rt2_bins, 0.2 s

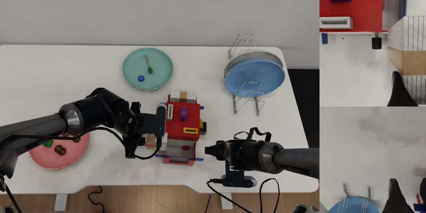R 218 -222 116, 34 -14 -93, 7 99 -13, 32. L 237 33 182, 4 -26 -97, -100 7 -6, 28. Camera -2 1 854, 44 -2 -90, -1 -100 2

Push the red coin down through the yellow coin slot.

0 128 148 128 128 127 127 172 129 149 129 129 128 128 212
